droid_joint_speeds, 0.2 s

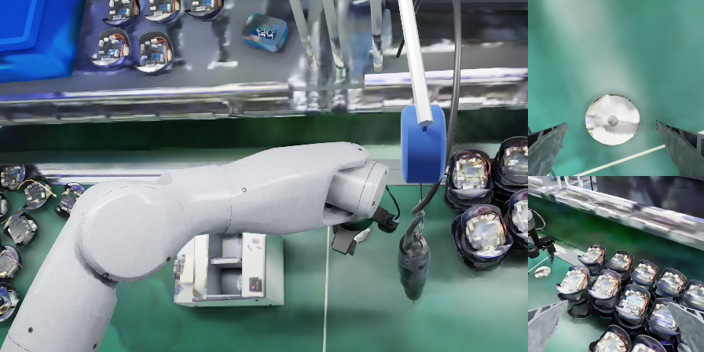R joints -3 41 -3 -98 61 10 63, 256 -506 301, 73 39 -56, 48 -88 2, 82. L joints -5 -109 44 -61 -64 37 -43, 370 -138 38, 0 0 -100, -94 35 0, 75. Camera 159 -199 966, 30 24 -92, 7 -97 -23

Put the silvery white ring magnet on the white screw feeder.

[0.00, 0.00, 0.00, 0.00, 0.00, 0.00, 0.00, 0.01, 0.23, 0.10, -0.21, 0.07, 0.40, 0.12, -0.08, 0.10]
